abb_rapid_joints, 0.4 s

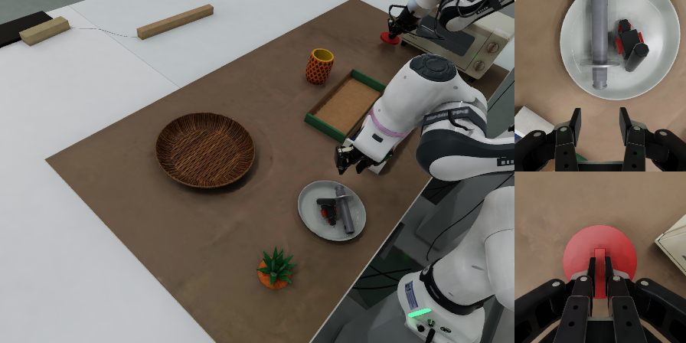R joints -19 12 14 -126 -42 150 76, 620 -451 61, 30 -28 -91, -69 -72 -1, 12. L joints 20 -41 -24 -163 -27 127 -121, 347 371 126, 12 -9 -99, 64 77 1, 46. Camera 237 973 761, 33 -52 -79, -74 -66 13
T_ROB_R: MoveAbsJ [-18.7,12.1,13.8,-126.0,-41.5,149.6,75.6], vmax, fine, tool0;
T_ROB_R: g_MoveTo 11.6;
T_ROB_L: MoveAbsJ [20.3,-40.7,-24.0,-162.8,-27.3,127.1,-120.8], vmax, fine, tool0;
T_ROB_L: g_MoveTo 45.9;

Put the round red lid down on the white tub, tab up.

T_ROB_R: MoveAbsJ [-18.6,-1.4,17.9,-136.3,-31.0,153.9,57.9], vmax, fine, tool0;
T_ROB_R: g_MoveTo 0.5;
T_ROB_L: g_MoveTo 46.2;
